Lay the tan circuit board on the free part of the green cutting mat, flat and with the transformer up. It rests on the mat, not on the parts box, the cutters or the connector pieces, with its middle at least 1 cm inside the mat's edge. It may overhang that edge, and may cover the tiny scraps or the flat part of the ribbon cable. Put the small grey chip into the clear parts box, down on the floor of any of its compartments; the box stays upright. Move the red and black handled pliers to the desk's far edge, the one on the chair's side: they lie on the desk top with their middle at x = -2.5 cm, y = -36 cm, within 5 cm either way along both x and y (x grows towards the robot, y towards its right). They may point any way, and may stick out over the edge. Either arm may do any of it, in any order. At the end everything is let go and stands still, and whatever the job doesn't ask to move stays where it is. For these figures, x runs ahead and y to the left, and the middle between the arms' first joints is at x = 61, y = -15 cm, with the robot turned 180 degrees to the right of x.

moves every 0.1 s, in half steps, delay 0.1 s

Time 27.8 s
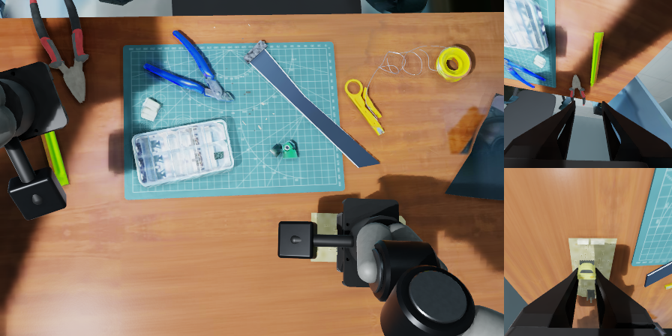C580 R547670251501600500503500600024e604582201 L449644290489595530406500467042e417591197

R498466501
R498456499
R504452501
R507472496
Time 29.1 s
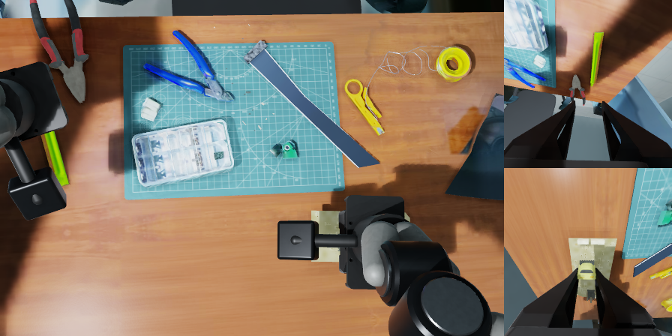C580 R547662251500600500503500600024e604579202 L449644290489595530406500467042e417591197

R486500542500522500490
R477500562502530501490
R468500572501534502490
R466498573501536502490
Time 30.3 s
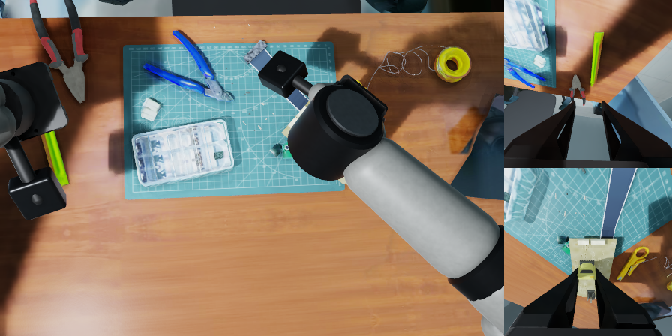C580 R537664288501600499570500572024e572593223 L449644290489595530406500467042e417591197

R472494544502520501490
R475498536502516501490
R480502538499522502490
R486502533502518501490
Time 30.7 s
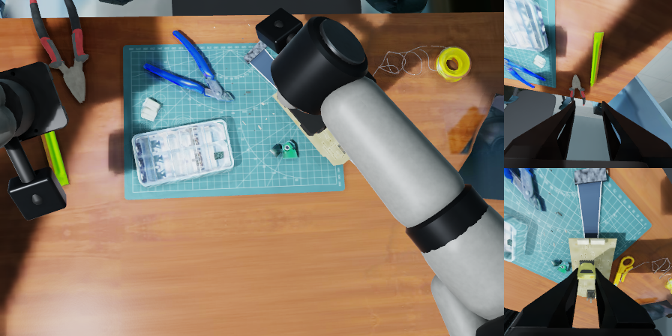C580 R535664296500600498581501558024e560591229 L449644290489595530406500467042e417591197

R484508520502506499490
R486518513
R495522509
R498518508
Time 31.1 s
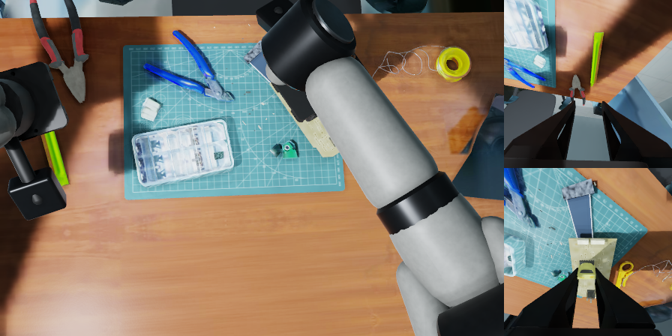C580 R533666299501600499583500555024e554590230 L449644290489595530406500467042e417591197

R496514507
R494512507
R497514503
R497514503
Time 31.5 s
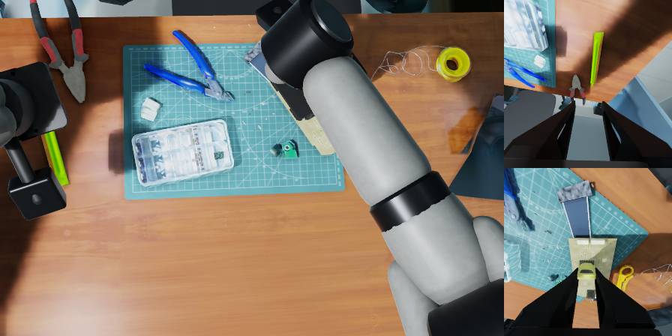C580 R533667300501600499583500555024e552590231 L449644290489595530406500467042e417591197

R498516501
R498512501e497492503
R497508503502498501527e499490504
R497504503502498501527
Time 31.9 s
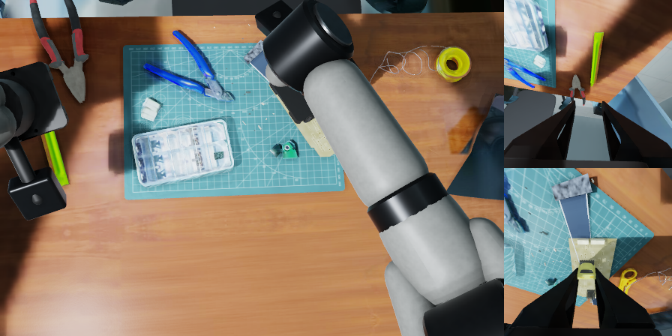C580 R533669300501600499583500555026e552590231 L449644290489595530406500467042e417591197

R498504501502498501524
R502504501500500500505
R502504501
R502504501
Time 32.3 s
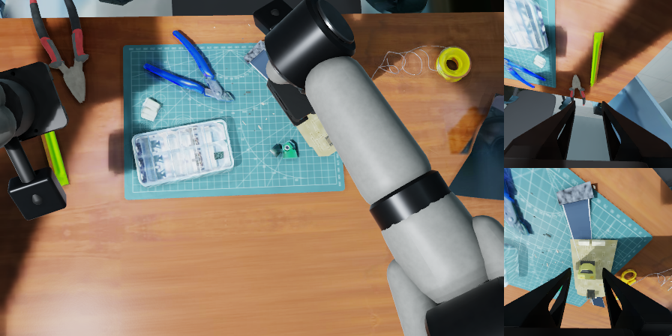C580 R533670300500600499583500555050e552589231 L449644290489595530406500467042e417591197

hold
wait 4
R498490499
R498478499
R499446498
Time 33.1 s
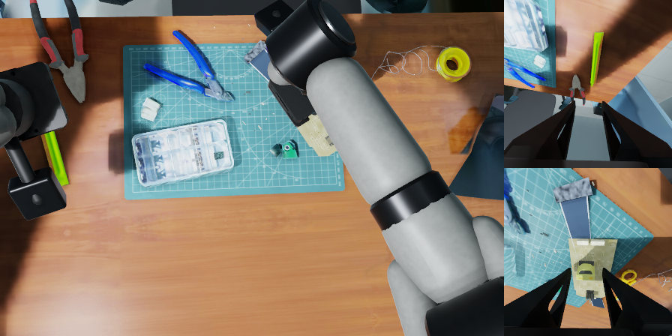C580 R532669300500600500583500556050e553588231 L449644290489595530406500467042e417591197

R506422495
R510414488
R511418476
R518436476
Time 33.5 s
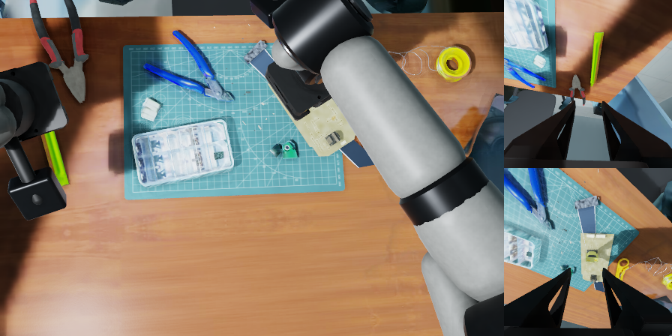C580 R530655297498600500583502556050e559583232 L449644290489595530406500467042e417591197

R522448483e537458501
R516472494
R509492498
R505498497
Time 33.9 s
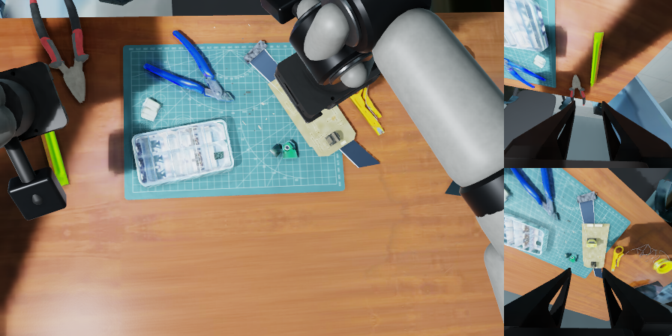C580 R532648296500600501583500555050e564577232 L449644290489595530406500467042e417591197

R506500495
R505500497
R505500497
hold
hold
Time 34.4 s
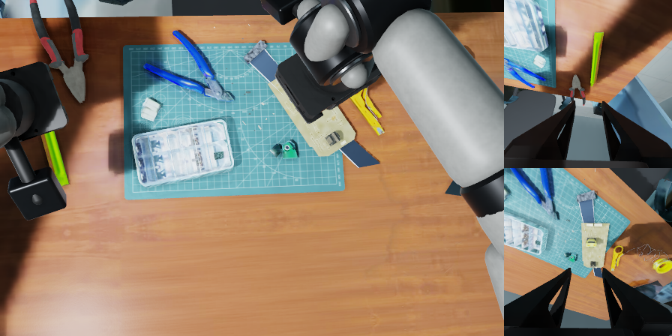C580 R532648296500600500583500555050e564577232 L449644290489595530406500467042e417591197

hold
hold
hold
hold
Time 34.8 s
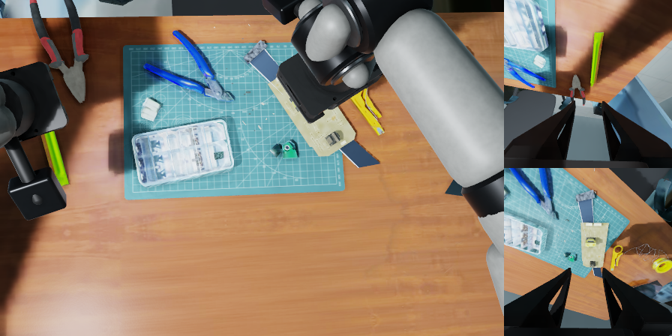C580 R533648296500600500583500555050e564577232 L449644290489595530406500467042e417591197

hold
hold
hold
hold
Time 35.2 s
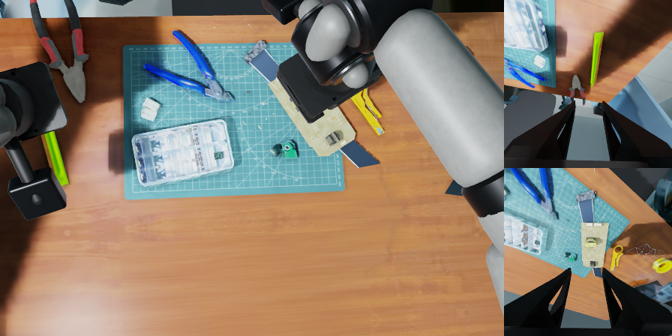C580 R532648296500600500583500555050e564577232 L449644290489595530406500467042e417591197

hold
hold
hold
hold
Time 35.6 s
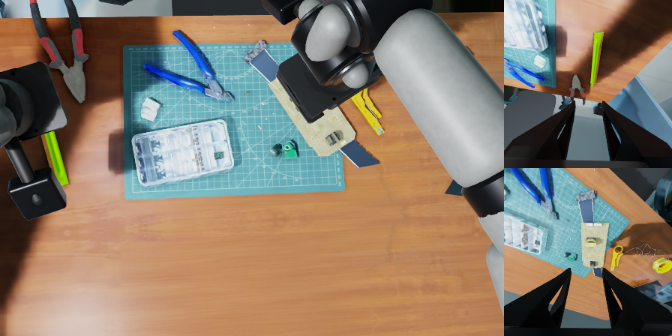C580 R532648296500600500583500555050e564577232 L449644290489595530406500467042e417591197

done
